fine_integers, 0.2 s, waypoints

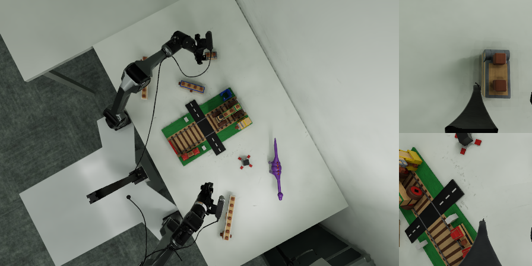R 241 -208 195, 46 18 -87, -53 -73 -43, 47. L 544 383 63, 45 -20 -87, -40 -92 0, 55. Camera 294 -5 1331, 2 4 -100, 88 -47 0
24082,-20785,19491,-25834,9346,-5533,4744,54387,38299,6279,28790,-5970,7628,5495

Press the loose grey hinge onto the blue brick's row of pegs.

24085,-20793,19488,-25852,9337,-5550,4798,55423,38002,4905,28750,-6039,7652,5576
